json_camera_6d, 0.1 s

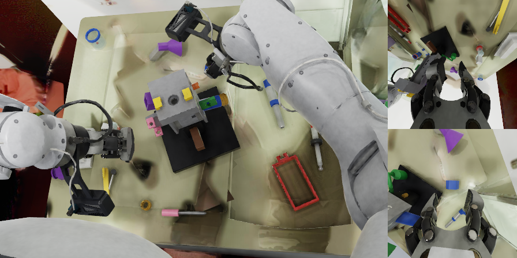R 50 -142 883, -21 6 98, 57 -81 17, 65. L -135 29 787, 50 6 87, -87 5 49, 27. Camera 847, -23 -33 -92
{"right": {"position": [0.050, -0.142, 0.883], "rotation": [-0.797, -0.589, -0.138, 0.566, -0.806, 0.172], "gripper": 0.065}, "left": {"position": [-0.135, 0.029, 0.787], "rotation": [0.015, 0.997, -0.080, -0.868, 0.052, 0.494], "gripper": 0.027}}

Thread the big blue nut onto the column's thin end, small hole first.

{"right": {"position": [0.049, -0.139, 0.894], "rotation": [-0.796, -0.591, -0.135, 0.570, -0.805, 0.163], "gripper": 0.065}, "left": {"position": [-0.135, 0.030, 0.786], "rotation": [0.015, 0.997, -0.079, -0.868, 0.052, 0.494], "gripper": 0.027}}
